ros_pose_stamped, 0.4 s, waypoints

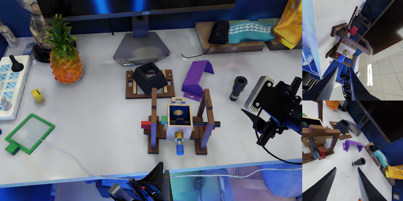R 344 -337 143, 82 27 -51, 54 -67 52, 49. L 256 -87 80, 82 -56 -9, 36 40 84, 29. Camera 71 -12 607, 59 -15 -80, -25 -97 0
right_pose: {position: {x: 0.3442, y: -0.3370, z: 0.1433}, orientation: {x: 0.771, y: 0.400, z: 0.489, w: 0.081}}
right_gripper: {position: 0.0494}
left_pose: {position: {x: 0.2562, y: -0.0871, z: 0.0795}, orientation: {x: 0.531, y: 0.511, z: 0.139, w: 0.662}}
left_gripper: {position: 0.0290}

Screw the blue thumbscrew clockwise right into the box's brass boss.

right_pose: {position: {x: 0.3901, y: -0.3825, z: 0.1045}, orientation: {x: 0.766, y: 0.200, z: 0.611, w: -0.017}}
right_gripper: {position: 0.0495}
left_pose: {position: {x: 0.2601, y: -0.1097, z: 0.0780}, orientation: {x: 0.341, y: 0.631, z: 0.041, w: 0.695}}
left_gripper: {position: 0.0298}
